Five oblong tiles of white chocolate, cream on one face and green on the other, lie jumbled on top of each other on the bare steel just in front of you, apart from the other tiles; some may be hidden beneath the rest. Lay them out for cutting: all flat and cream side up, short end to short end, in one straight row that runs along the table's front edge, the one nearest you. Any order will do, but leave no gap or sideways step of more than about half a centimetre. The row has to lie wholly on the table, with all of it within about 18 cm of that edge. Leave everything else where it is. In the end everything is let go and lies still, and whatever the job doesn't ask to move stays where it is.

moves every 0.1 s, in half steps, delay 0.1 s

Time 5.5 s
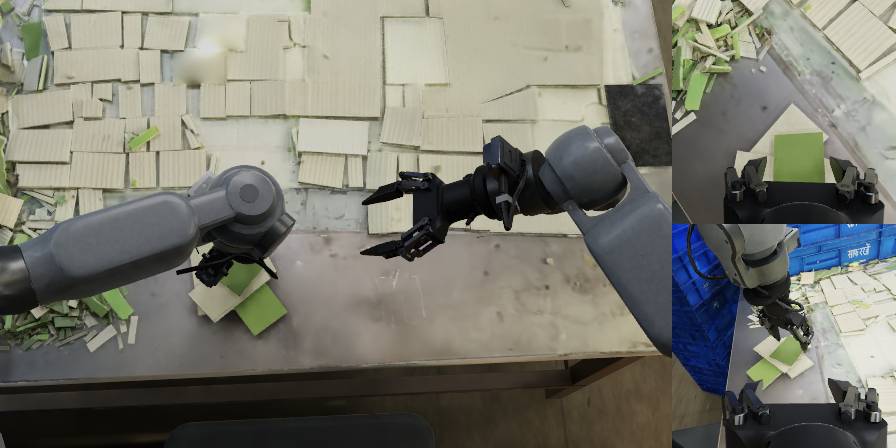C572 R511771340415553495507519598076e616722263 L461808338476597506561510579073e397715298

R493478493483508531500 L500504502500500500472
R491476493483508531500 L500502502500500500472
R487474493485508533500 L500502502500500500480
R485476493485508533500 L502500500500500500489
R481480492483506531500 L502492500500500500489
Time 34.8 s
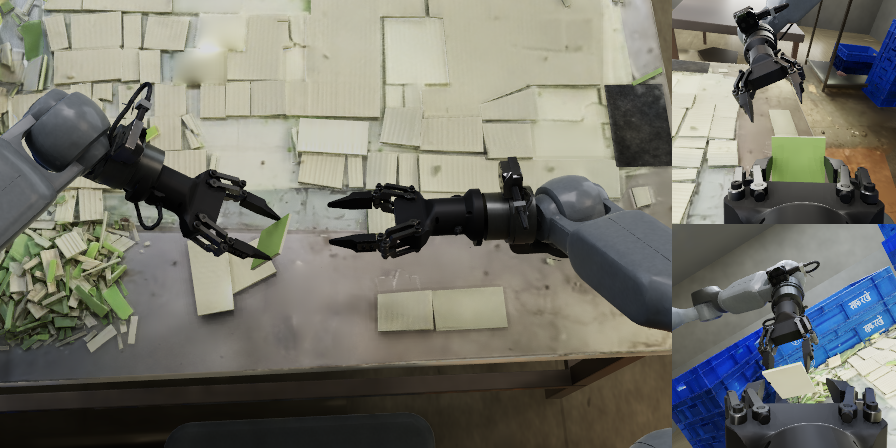C572 R499765338400501497498550586072e609704281 L485767336586545476485478404059e374709283

L506484519480478476490
L506484519480476476490
L507488517482476476490
L507490511484478476490
L506494503489488485490
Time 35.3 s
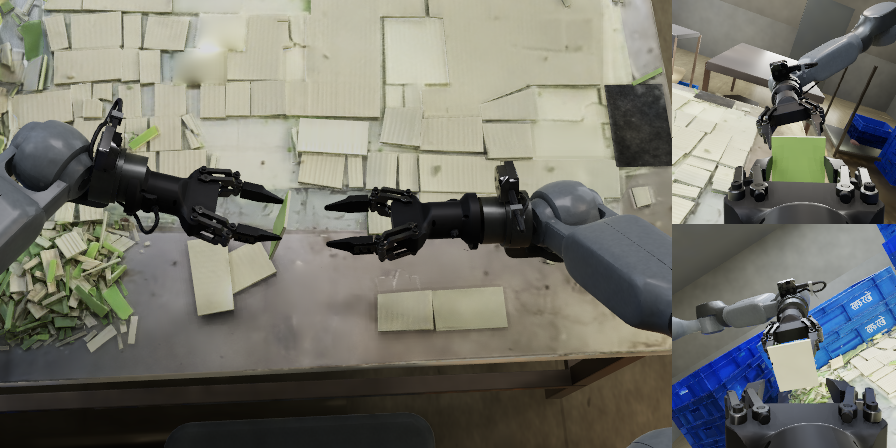C572 R499765339400501496497551586072e609706281 L488763340597521489498464407059e371717278

L506496503489488485490
L509490509486482479490
L504500502487486485490
L506500499487486485490
L512490505484480478490
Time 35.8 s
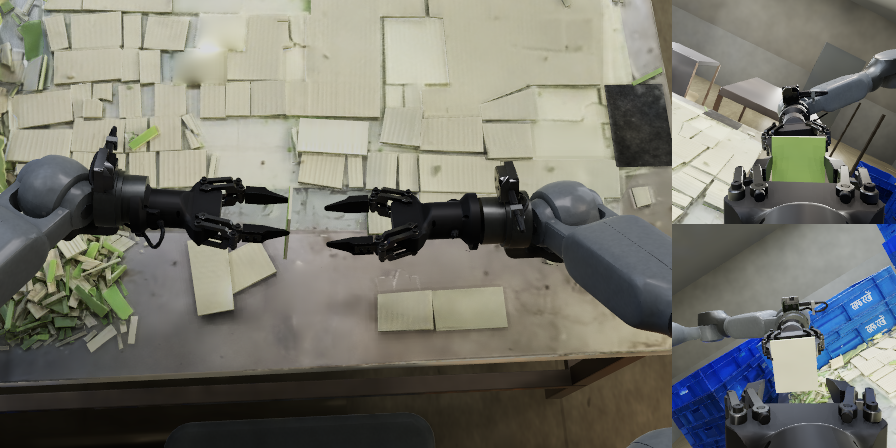C572 R499766339400500496497551586072e609707281 L490761342600506500503455411059e370722274

L506502497487488485490
L501502494
L498494502
hold
hold
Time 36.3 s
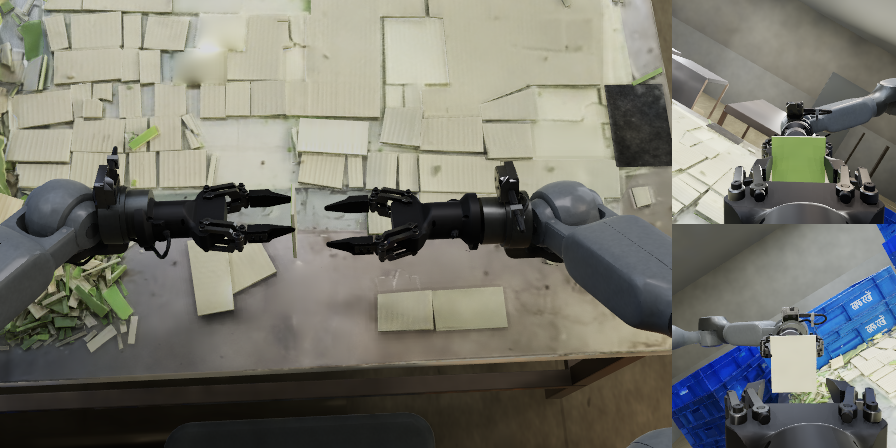C572 R499766339400500496497551586072e609707281 L491761341600500505504449414059e369725271

hold
R482500498
R464500497
R456498494
R458498494
R470500495
R478500496e498508500
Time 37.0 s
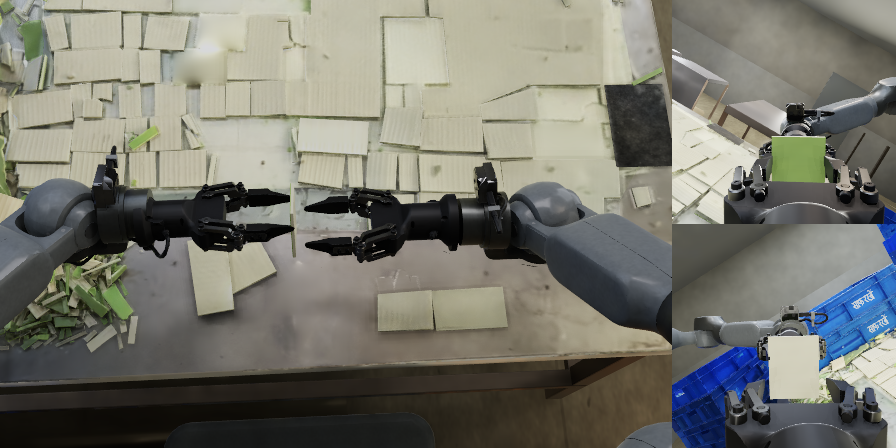C572 R491766338400501496497551586072e607707283 L491761341600500506505449414059e369725271

R488500499e502508496
R492500499
R496500498500502500473
R498500498500502500473
R500500498500500500480
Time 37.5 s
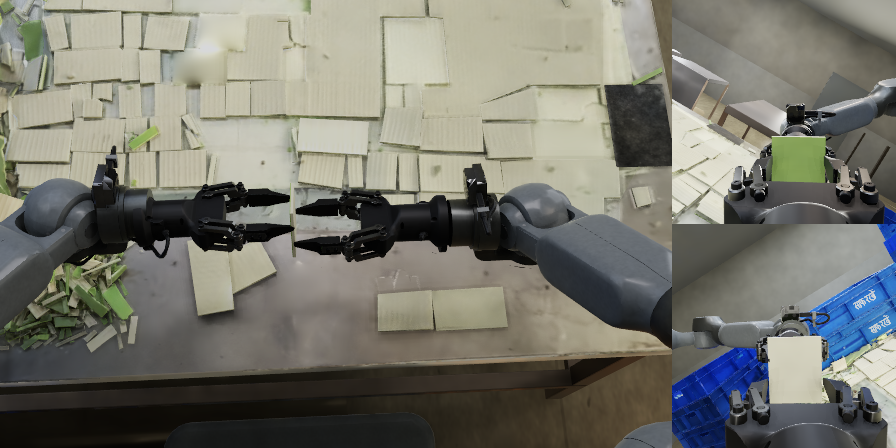C572 R489766338400500497498551586060e607708283 L491761341600500505504449414059e369725271

R502500498502500500486
R502500498502500500486
R502500498500500500486
L500502500500500502515
L500502500500500502515
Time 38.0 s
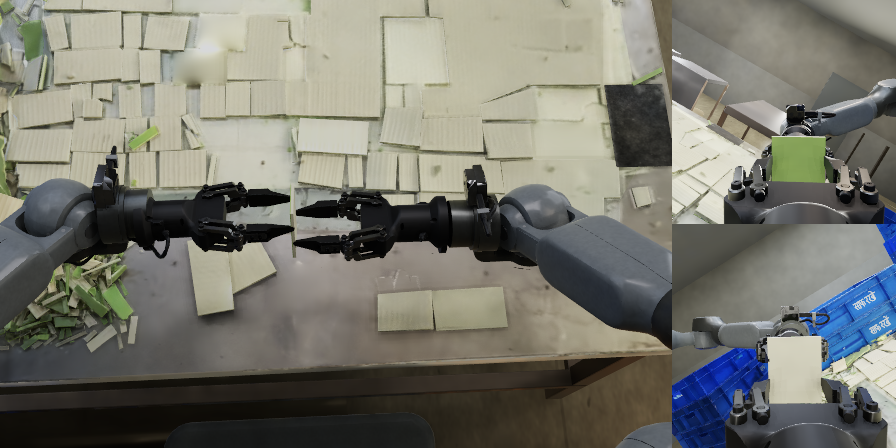C572 R489766338400500497498550586060e607708283 L491761341600500505504449414061e369725271

L500502500500500500513
hold
hold
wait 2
R512500503 L488502499
R524500502 L476500498
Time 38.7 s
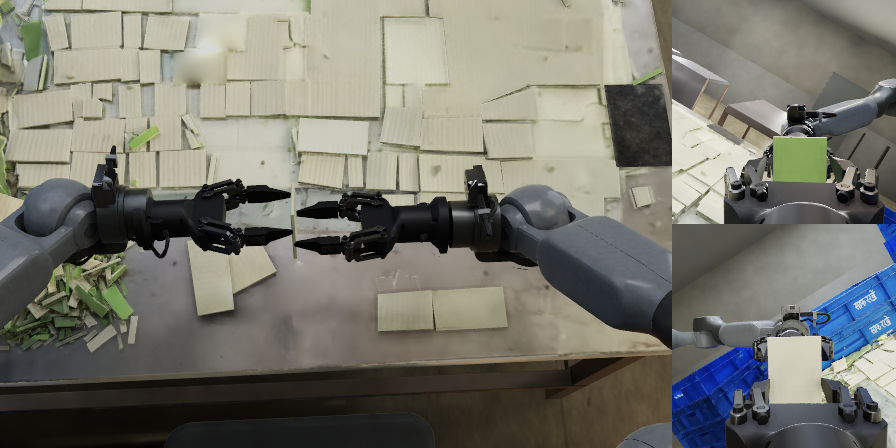C572 R490765338400500497497551586060e608708282 L490761341600499505504449414074e368724270

R538504503502500496490 L462504501497494506500
R544506502503498492490 L458506500495490510500
R554508501508496481490 L461508490493484515500
R560512499511494469490 L463512487488478521500
R568510500513492465490 L466512479486478523500
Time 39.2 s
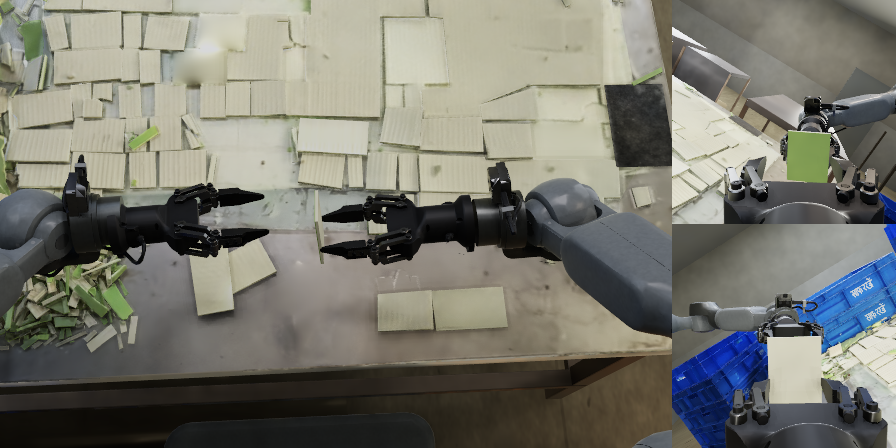C572 R501769336401514493501548588060e611704278 L480764342598512518521446418074e362720263

R572508501513492467490 L472512477486478523500
R546502502510496481490e518486474 L486506481493488513500
R544504500508496483490e519494472 L490506479493490511500
R557516491508494477490 L482518482488482517500
R553510497508496479490 L482514482491484515500e484492460
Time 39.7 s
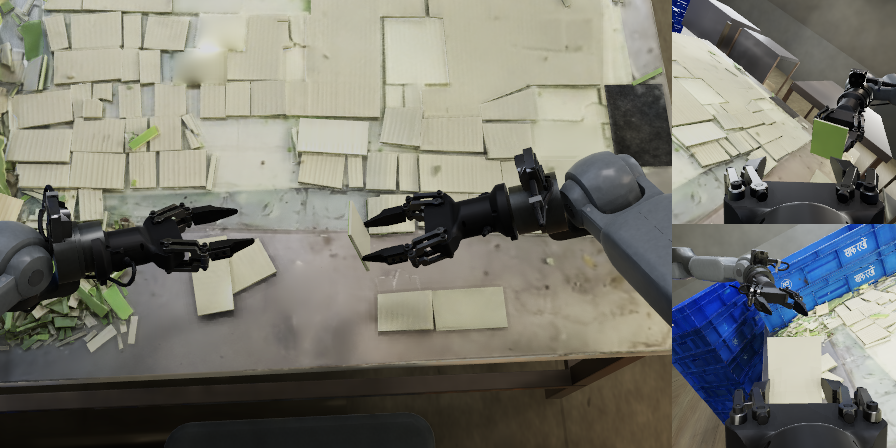C572 R515773334408537489505540591060e616698272 L473768339590530532543444429074e355714252

R553508497510496481490 L490514479493488513500e487494467
R561518492510492477490 L486518483490484517500
R559516493508494479490 L486516481491486515500
R557514495508496479490 L490514479493486513500
R563520492508494477490 L488522481491482515500
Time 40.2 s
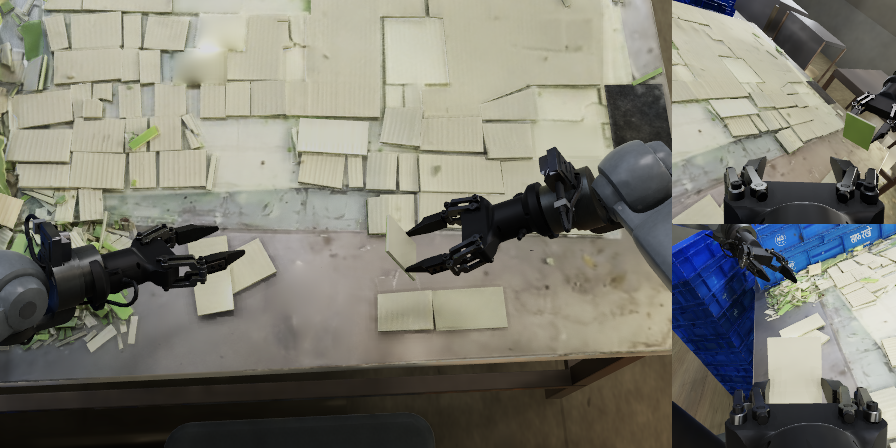C572 R529778332418555487507532594060e619695266 L468773336580544541560447441074e352711245

R559518493508494479490 L490522477491486515500
R559518493508494479490 L492522475491486515500
R563522490508494475490 L488524479488484517500
R559520491508496479490 L492522477491486515500
R557520491508494479490 L494522479491484515500
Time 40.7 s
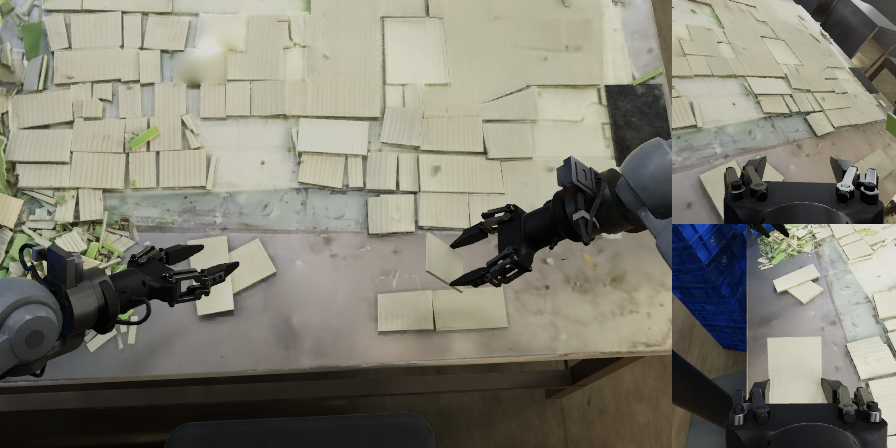C572 R544785329432572487508524597060e622693260 L464780332565559548576452455074e351710242

R563526490508494475490 L492526479488482517500
R553520491508494479490e511506473 L498522480491488513500
R553520491508494479490e511508473 L500524480491486515500
R559528489508494475490 L494530481488482519500
R547522490508494479490 L504522480491488513500
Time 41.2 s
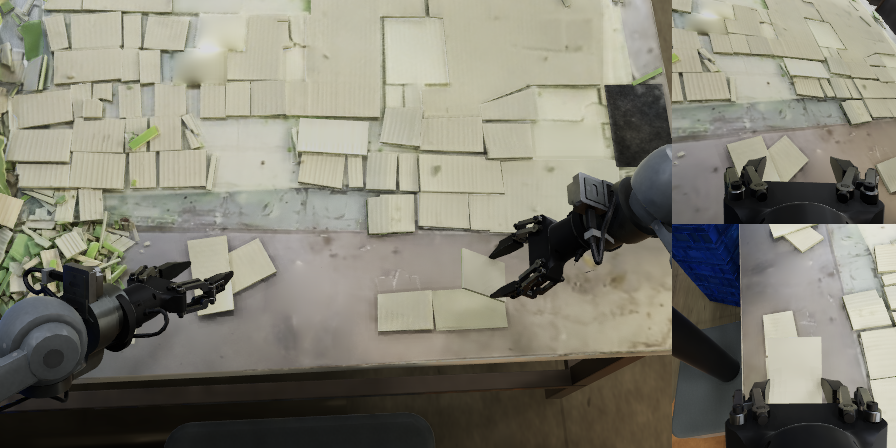C572 R560792326451586489507516598060e624693255 L461787329546573551589462474074e352712246

R545522492508494479490 L499522484491486515500
R555530489511492471490 L495530484488480519500
R539520491508494481490 L505518484493488513500
R531516493508494483490 L503520486493488513500
R539524495508494477490 L495524489490482517500e528534543
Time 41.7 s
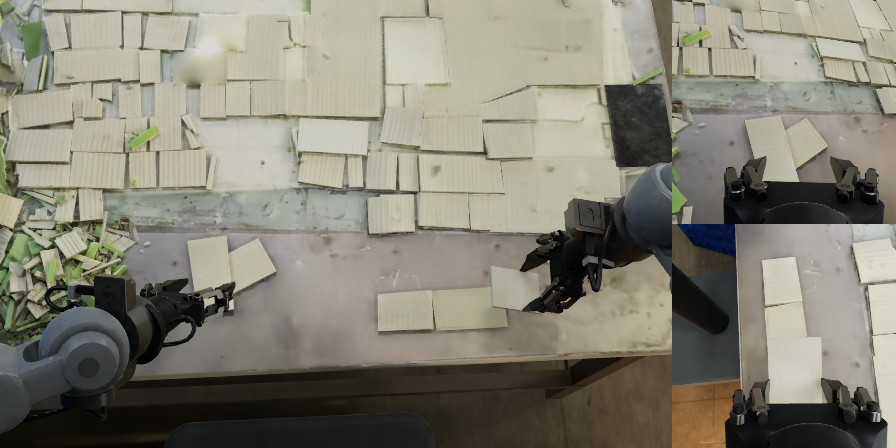C572 R571798324469595493504508600060e625693251 L458793326527582551596474490074e357717255

R529520493506494480490 L503520488491486513500e527532539
R521518494506494480490 L502516496491486511500
R520516498508494479490 L498516500493486513500
R514516495506494482490 L502514502495488512500
R512512497505494486490 L500512500495490510500
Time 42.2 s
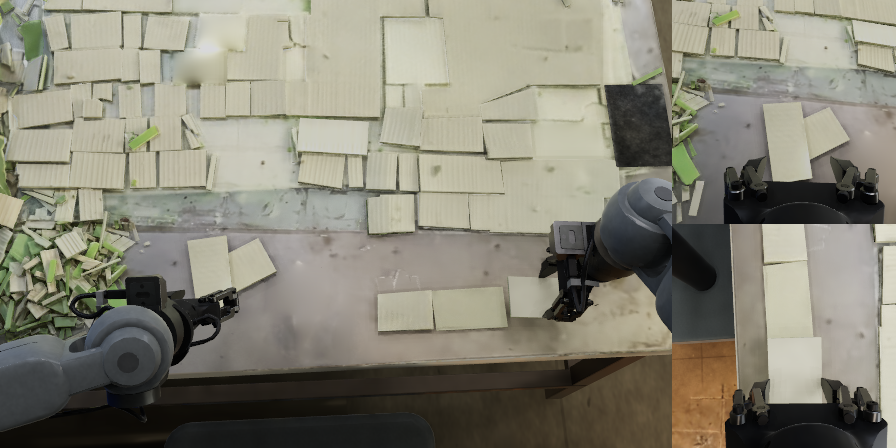C572 R578804323488599498500502600060e625693250 L458798325511588547599486504074e364722265

R508512499503496488490 L498512500493490509500
R504512498503496490490 L498510502493490509500
R504514498503496490490 L500510504493490511500e530490545
R504516496503496488490 L500510504495488512500e532482549
R502512496503496490490 L498508504497492510500
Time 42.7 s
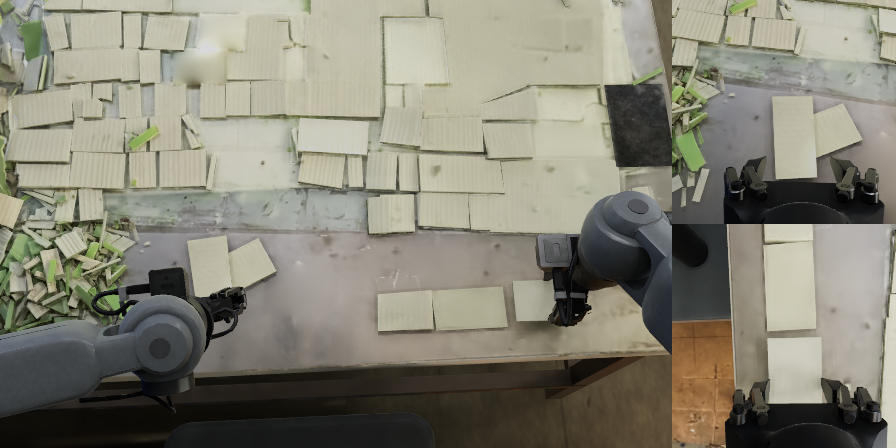C572 R580807323498600501498499600060e625693251 L458800325498590543599495514074e370724273

R498506498 L496506500497496506500
Le503492508
hold
hold
hold
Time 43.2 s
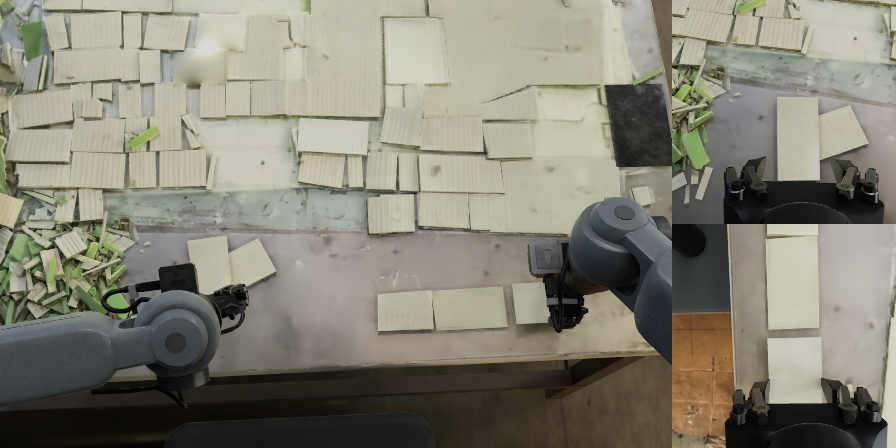C572 R580807322499600502496498600060e625693252 L457801325495591542599498516074e373722278

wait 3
R498510500 L499518516498500500500
R494520499498500502490 L497534532494500499500
R490522495 L493542535494498503500
R492518497 L493540533494498503500e518488524
R490512497 L496530518e512480521
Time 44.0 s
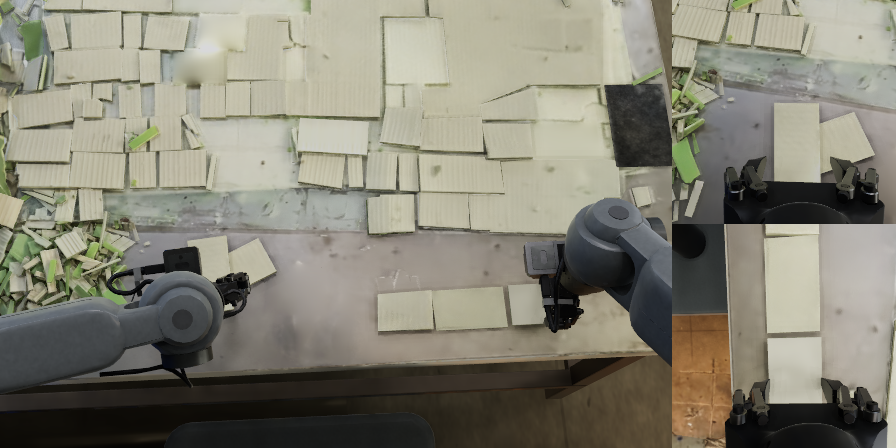C572 R579811322499600501496499600060e624693254 L458808330495593537599499516074e374722279

R490506497 L491516515
R494502499 L495510506
R496502500 L498508502
L498504500500500500470e501486508
L500504498500500500470e501484508
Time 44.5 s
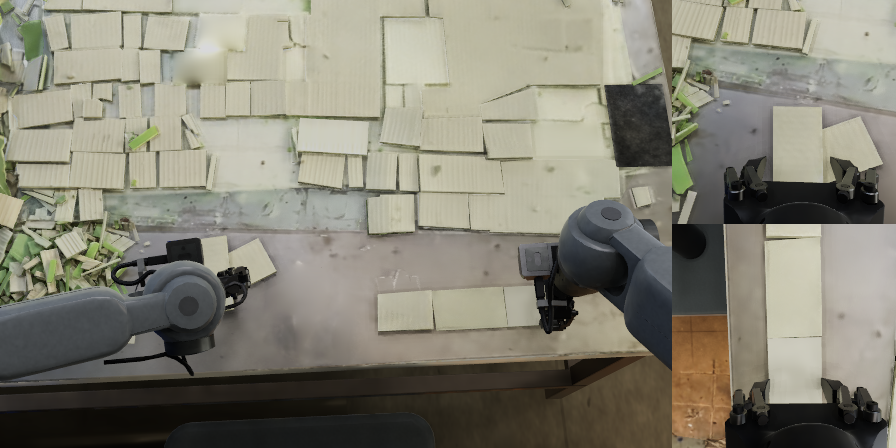C572 R578812322499600501496499600060e624693255 L457811332494593537599499517066e376720282

L498498502502500500479
L500500500500500500489
L500500500500500500489
L498500500500500500489
R498502500500500500514
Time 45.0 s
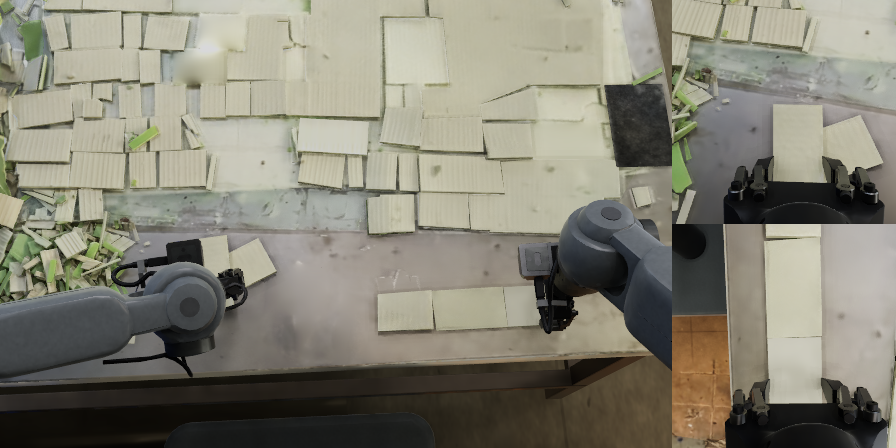C572 R578812322499600501496499600060e624693255 L457811332494593537599499517056e376718283

R498502500500500500513
R500500498500500500511
hold
hold
hold
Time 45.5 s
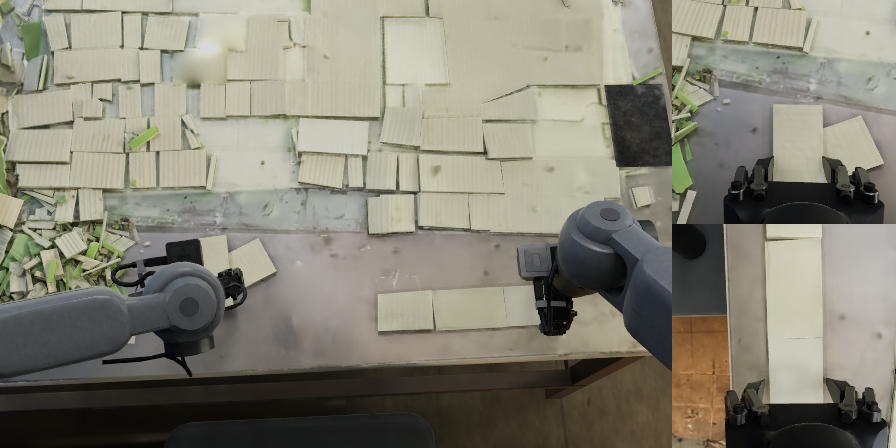C572 R578812322499600501496499600072e624693255 L457811332494593538599499517056e376718283

hold
L500490500
L502482500
R500490500 L506472501500508500490
R500480500 L510468499500514500490e497466508
R491466505502502504500 L516470497502524500490e493460505
R485454509501502508500 L520476496502534500490
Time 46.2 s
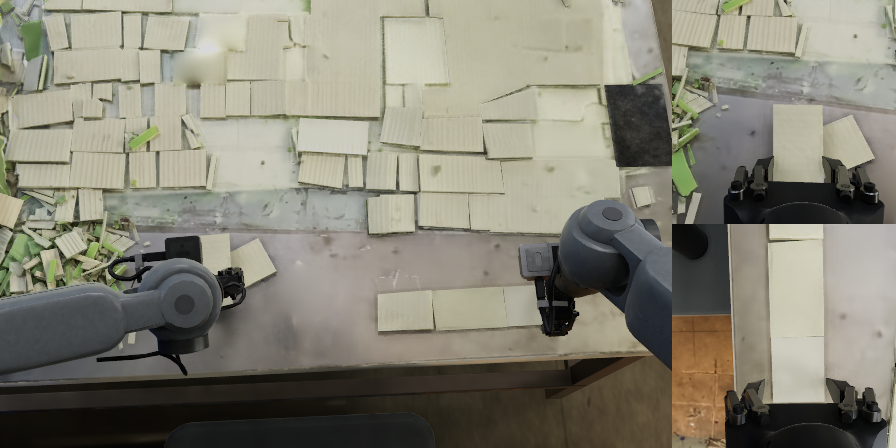C572 R577809322498600500496500600072e624693254 L459805332498592538600499506056e375714283

R466448515503502514500 L523484492500536500490
R450448522502502518500 L525486494500532500490
R458460516501500514500 L519490494500522500490
R456466520501500512500 L517492493500520500490
R444466521501500514500 L521492494500522500490
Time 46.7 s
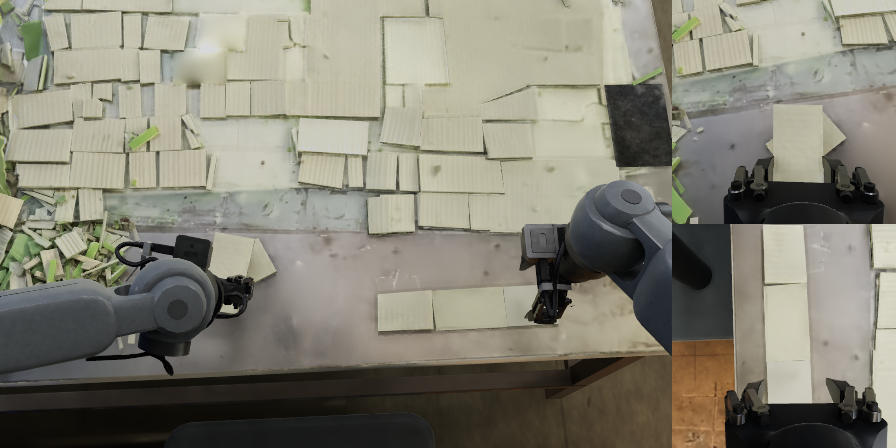C572 R568799324486599500498500600072e624692252 L464802330508593537598499480056e374709283

R435462526503500514500 L525492494500524500490
R458474520503500508500 L518496496502516500490
R456478518501500508500 L520496496502516500490
R440476519499500510500 L527496490500522500490
R432472524501500512500 L529494491500524500490e514474517
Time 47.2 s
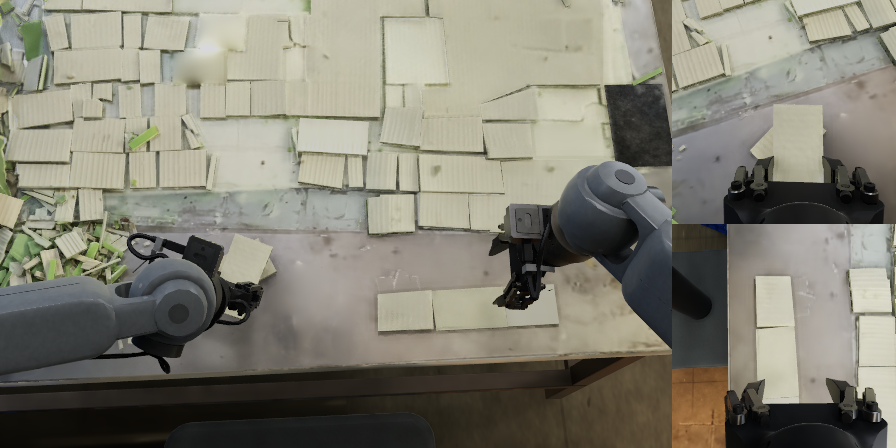C572 R554791328476597501500499600072e623691257 L470801329515592535593500463056e375707284

R454482516501498508500 L518496496500514500490e512470517
R454484516501500508500 L518498498500516502490
R440482519499500510500 L527500494500522502490
R430478522499500512500 L531498495502524500490
R452486516501500508500 L518498498500514500490e516464518
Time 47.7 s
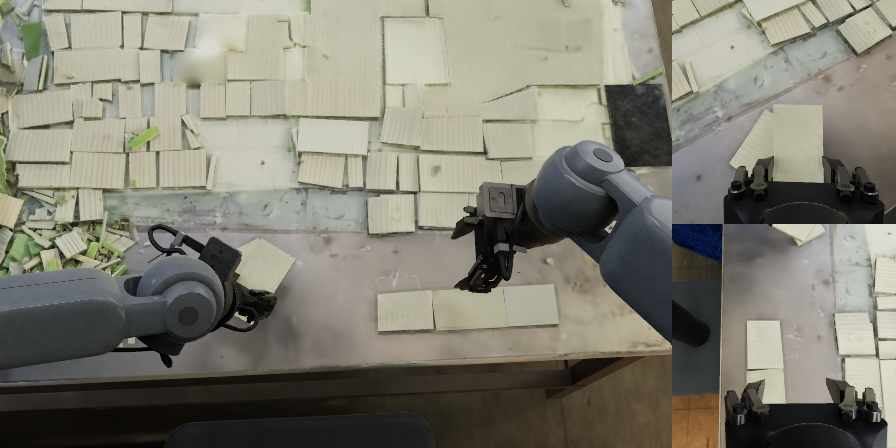C572 R540786333467594501500499600072e620689263 L476800327521592532584500446056e378702288

R453488514501500508500 L518500496500514500490e522454522
R438484516499500512500 L524500498502520502490
R426480521499498514500 L529502493500524502490
R452488516501498508500 L518500498500516500490e524462518
R451490514501500510500 L520500498502518500490e530452521
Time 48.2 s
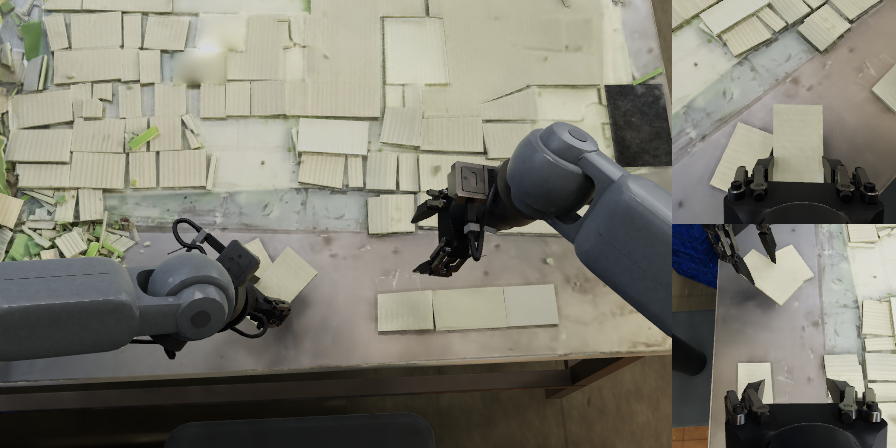C572 R527782337459591501500499600072e617689270 L482800324526593528575499434056e382696292

R438488516499502516500 L528502497502526502490
R442488515499500514500 L527504494500522502490
R453492514500500518500 L528506497500526500490
R451490514500500526500 L537508491502534500490e548454524
R473498508499502516500 L539510491502536500490e562444530
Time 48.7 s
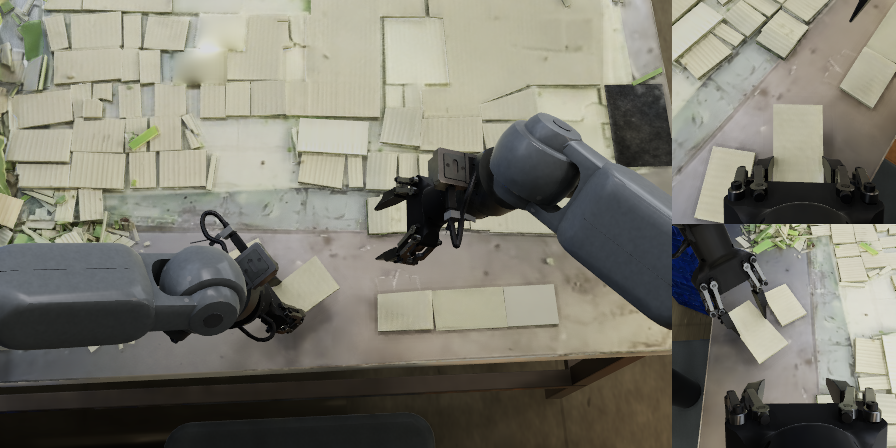C572 R514778340444583501501499600072e615690273 L490802322532592521556499417056e389690296

R496504504 L534508497502538502490
L528512499502536502490
L526512498502532502490
L516510499500520500490e551458515
L512508503500518500490e553452513
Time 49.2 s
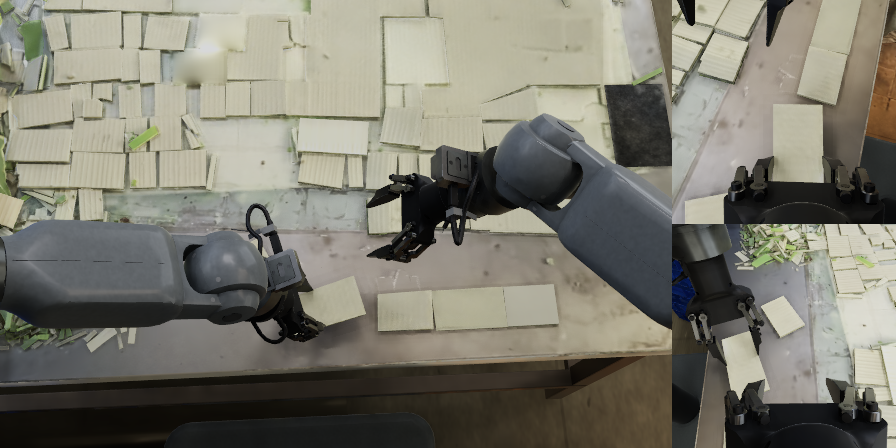C572 R513779340443582501502500600072e615691273 L499804319537592511530499404056e401682301

L508508505502522502490
L510510503502522502490
L508506503502514500490
L506508505502512500490
L506512503500516500490e526490506
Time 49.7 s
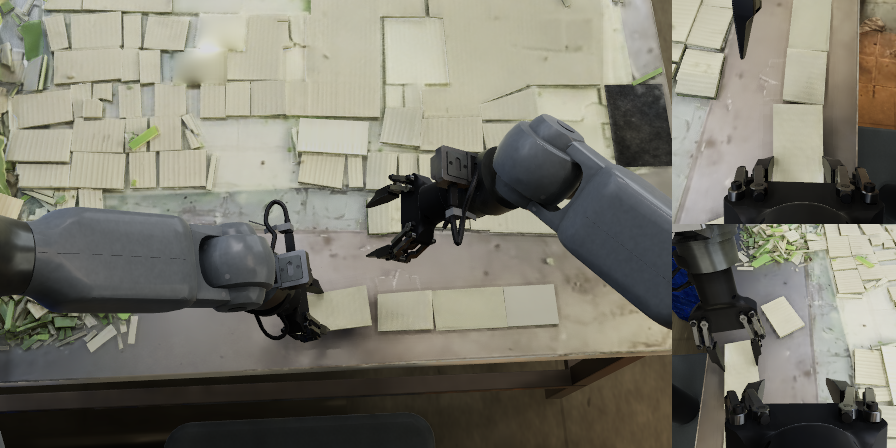C572 R513779340443582501502500600072e615691273 L500806319538593505513500401056e408677303

L508514503500518500490e528494507
L503508506502510500490
L501504506
hold
hold
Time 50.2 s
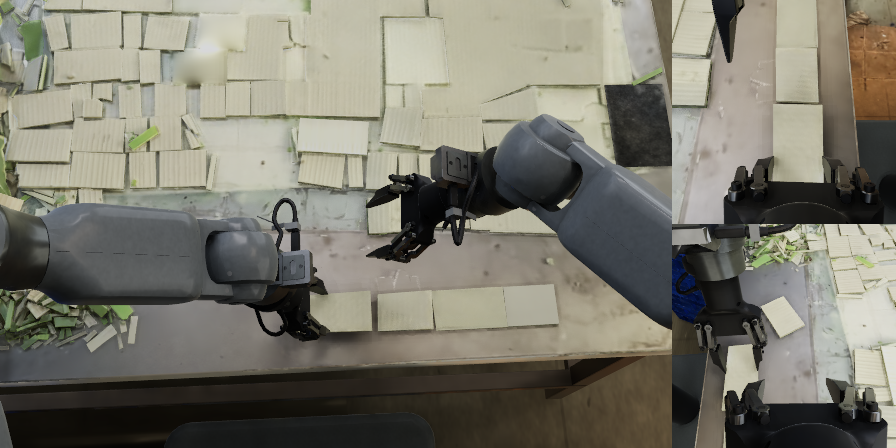C572 R513779340443582501502500600072e615691273 L501808319538592503506500400056e411677304

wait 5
L504510500
L506520499
L506522497
L506516499
L508508503
L508504503
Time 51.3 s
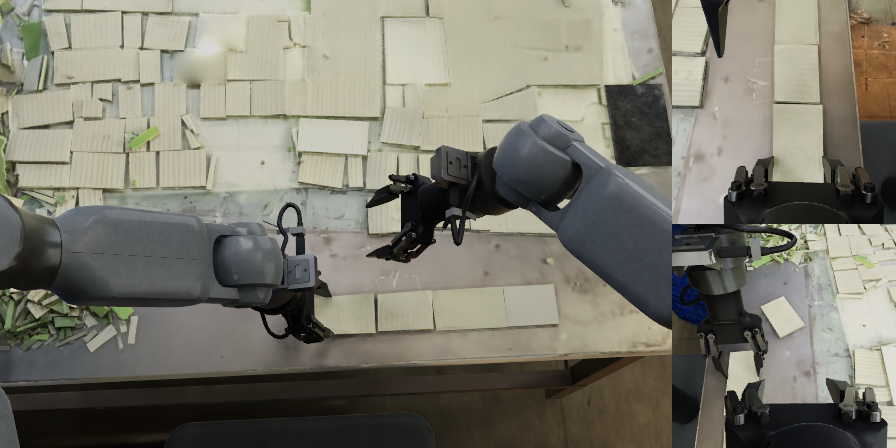C572 R513779340443582501502500600072e615691273 L502812319538592503506500400056e413680305

L506502501e496512502
L504502498e494514501
hold
hold
L498500502498500502517
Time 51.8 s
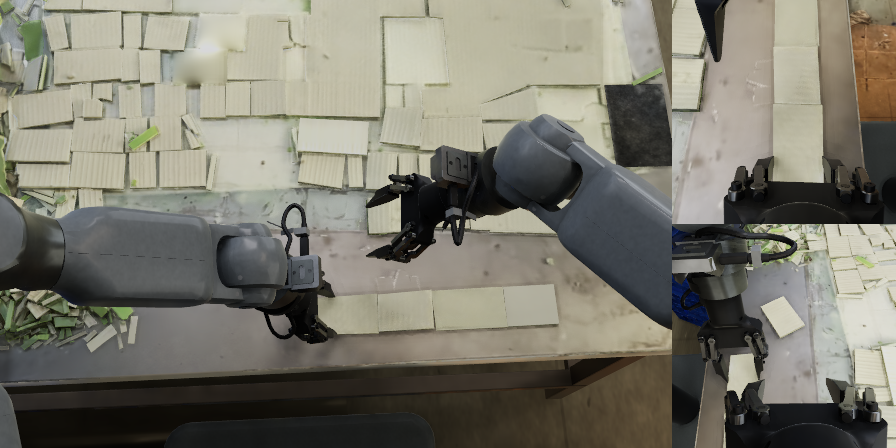C572 R513779340443582501502500600072e615691273 L503812319538592503505501400056e413681305

L498500502498500502517
L500500502500500500514
hold
L502498496
hold
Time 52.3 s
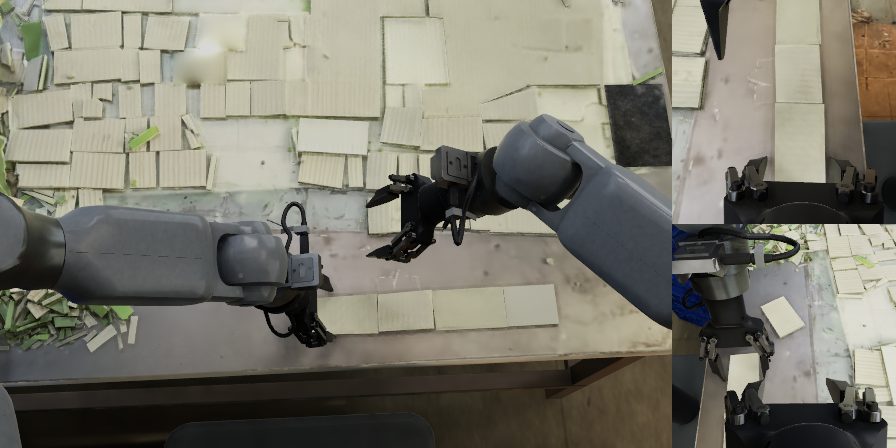C572 R513779340443582501502500600072e615691273 L503813319538593502506500400072e413681305

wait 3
L500490500
L500480500
L494466503500496504500
L487460507499492506500
L470452519497486512500
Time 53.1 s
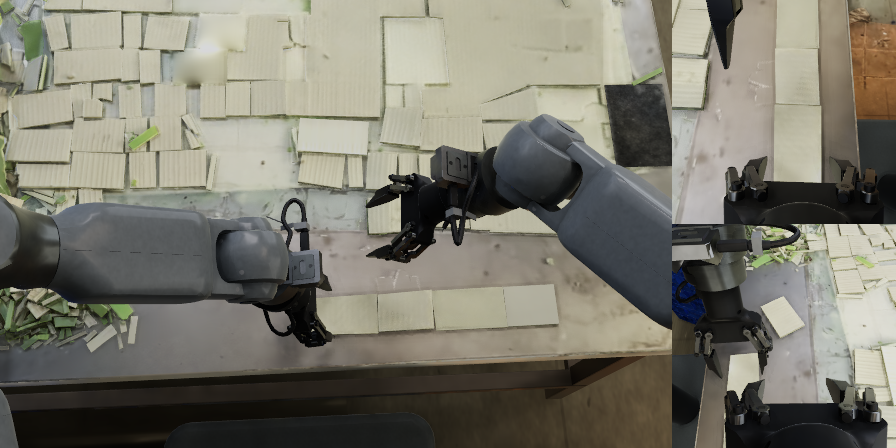C572 R513779340443582501502500600072e615691273 L502807319535594502508499400072e412677304

L451452526497480516500
L443458535499480516500
L439470535497484514500e508440483
L437478532497484514500e520438484
L430484542499484516500
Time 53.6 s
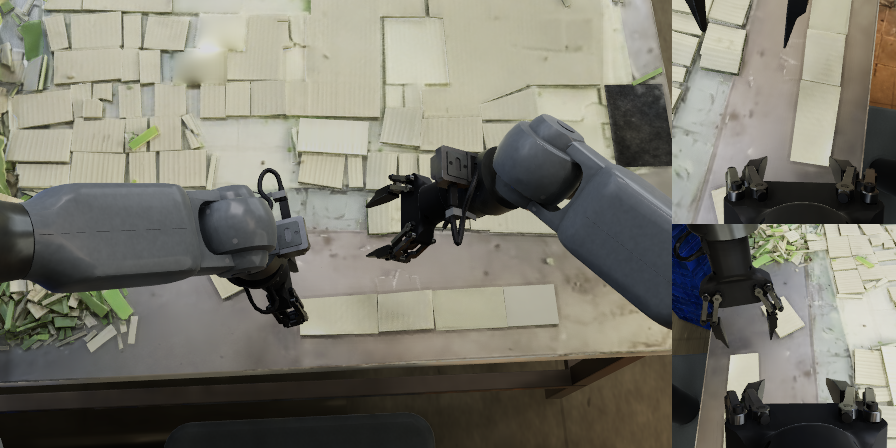C572 R513779340443582501502500600072e615691273 L488798325522597503524497403072e412666300

L428492538497484516500
L434494538499484514500e517468490
L459496526499490508500e529464491
L464502523499490508500
L460508522499488510500
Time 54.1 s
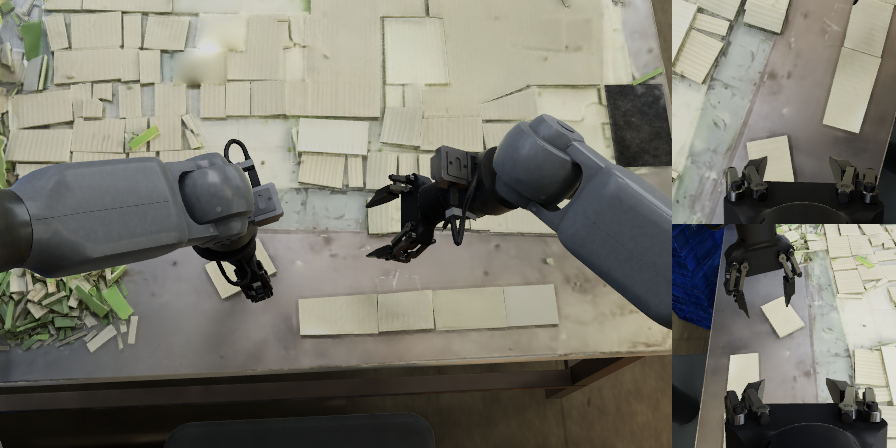C572 R513779340443582501502500600072e615691273 L476796331513599502535497406072e416658298

L460510522499488510500e526490500
L470508517499490508500e532488501
L476504516499494508500
L481508514499494508500
L487512509499494506500
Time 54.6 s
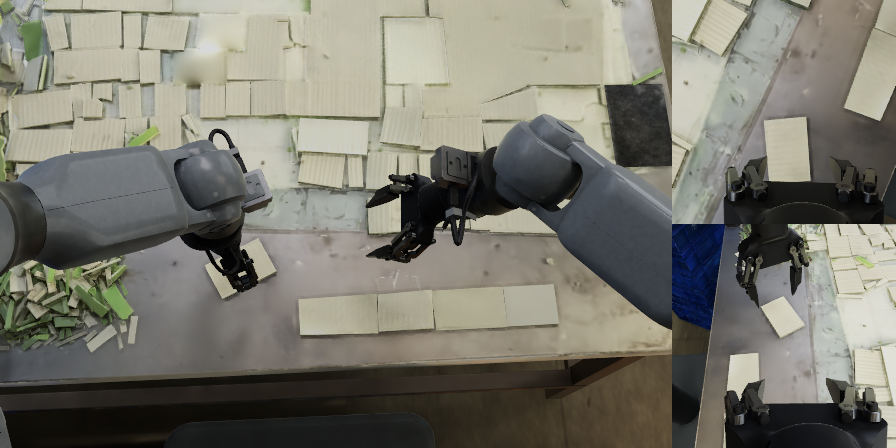C572 R513779340443582501502500600072e615691273 L469798335506600501542498409072e421656299

L487516507499492506500
L487514507499492506500e532500505
L489514507499494508500e536500505
L489510509499496508500
L491508509
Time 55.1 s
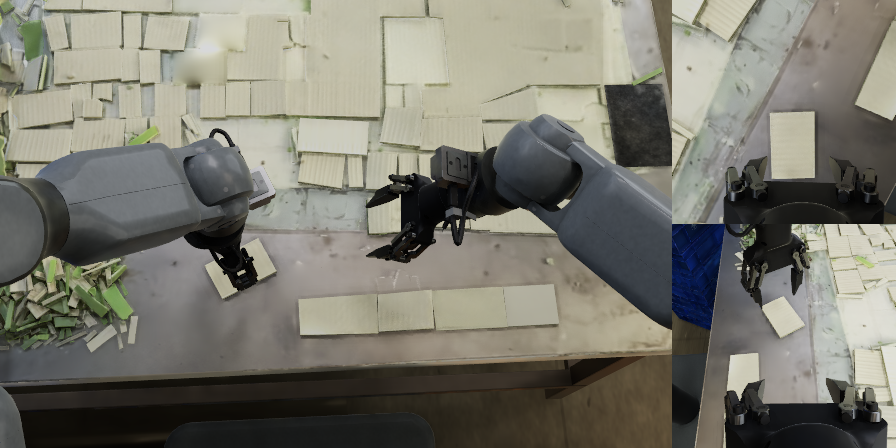C572 R513779340443582501502500600072e615691273 L467801336500600500547499412072e425657300

L495504506
L496502502
hold
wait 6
L502522502
L502542502
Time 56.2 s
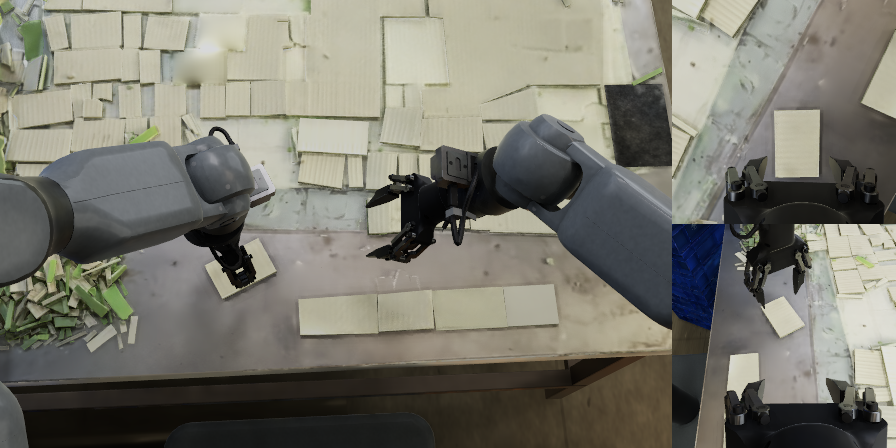C572 R513779340443582501502500600072e615691273 L466803336500600500547500412072e426659301

L500548498
L500542502502500498500
L502530502
L500520500
L500510504
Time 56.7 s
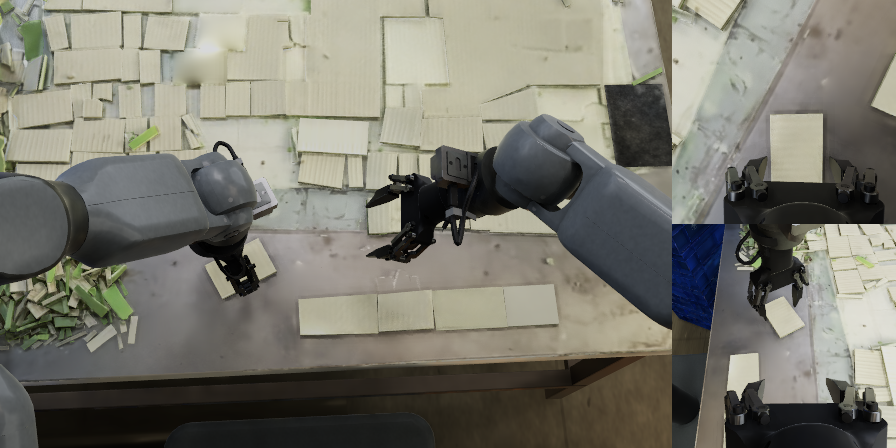C572 R513779340443582501502500600072e615691273 L467812336500600500547500412072e427665303

L500506504
L500504502500500500473
L500502502500500500473
L500500502500500500480
L500500502500500500487
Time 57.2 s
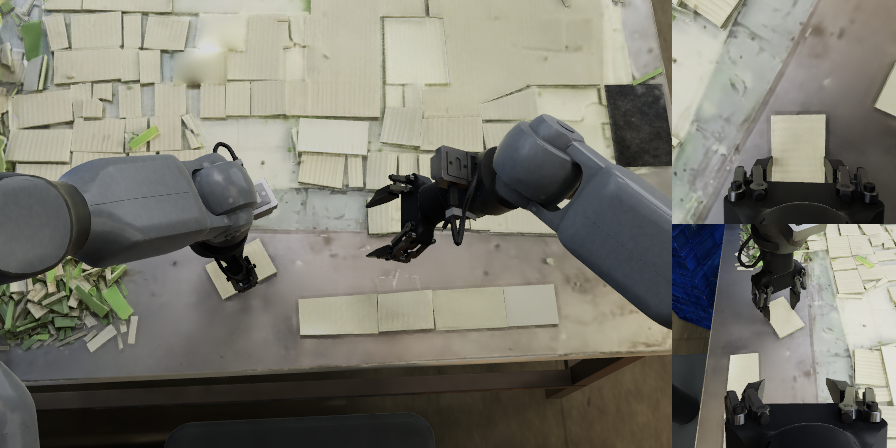C572 R513779340443582501502500600072e615691273 L467813336501600500548500412058e427666304

L500500500500500500487
L500500500500500500487
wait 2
L500490500
L500482500
L503468492500508500490
L508460483500516500490
L520464462500526500490
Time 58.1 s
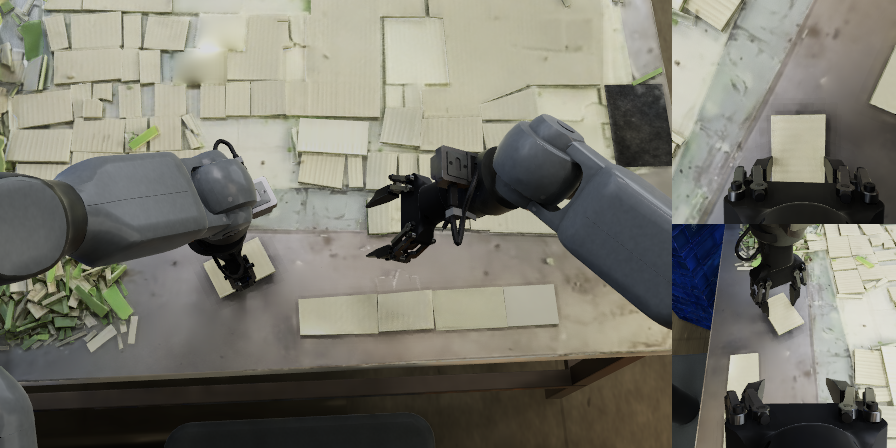C572 R513779340442582501502500600072e615691273 L466808335500600500543500410058e427663302

L529472444500532498490e497472488
L527484450498524498490e493484491
L520494458498518498490
L517500463500518500490
L520502462500518500490
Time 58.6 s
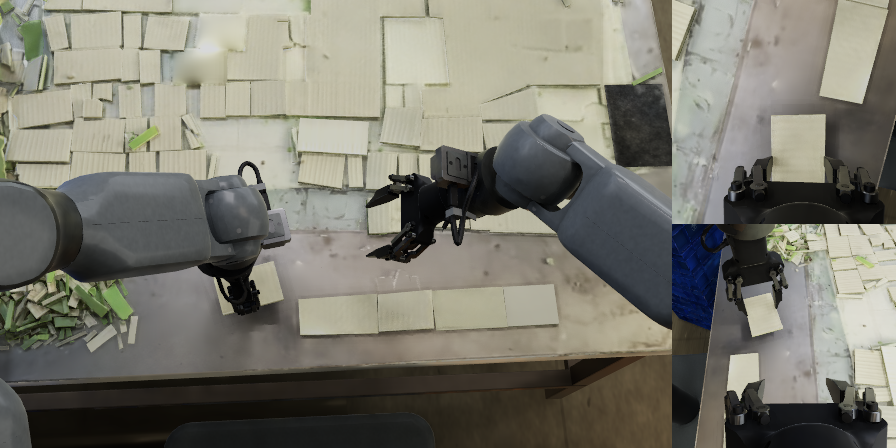C572 R513779340442582501502500600072e615691273 L471805325500600500523500403058e427658300

L519500470500516498490
L512500479500510498490e492504501
L509504485500510500490e492508503
L507508487500510500490
L507510485498510500490
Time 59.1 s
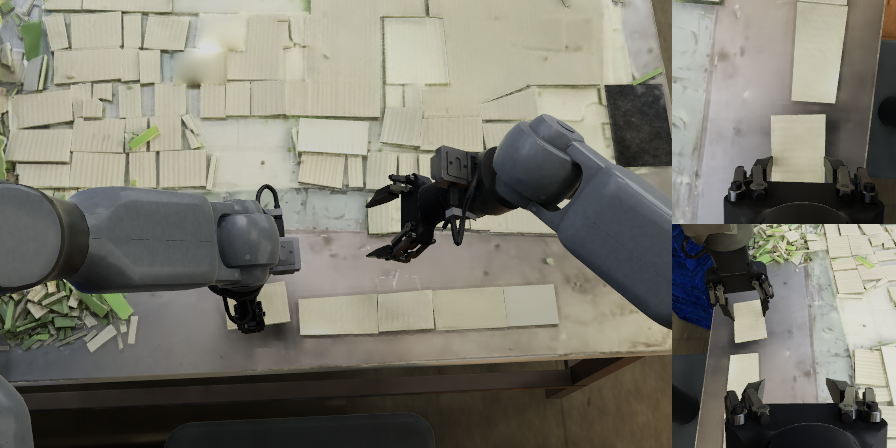C572 R513779340442582501502500600072e615691273 L474806320500600501512501401058e428659301

L509510487498510500490
L507512489500510500490
L505510490500508498490e491512505
L501506492e488510503
L503500494
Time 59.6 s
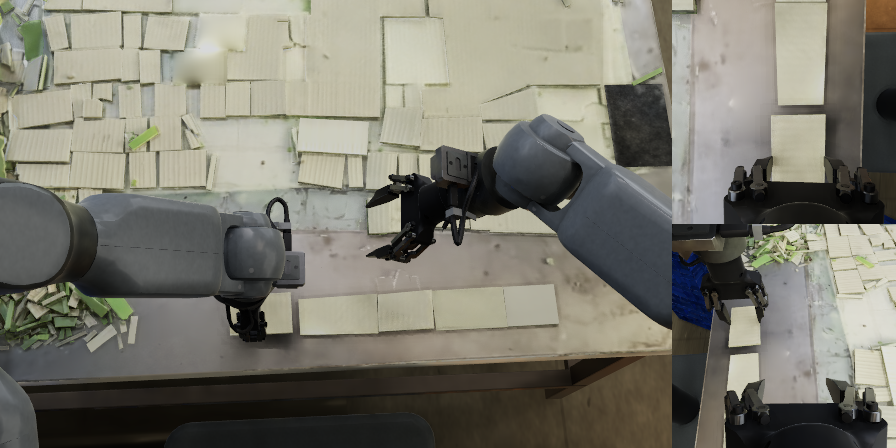C572 R513779340442582501502500600072e615691273 L475808318501600501505501400058e429660301

L502498496
hold
hold
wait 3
L504508502
L508520503
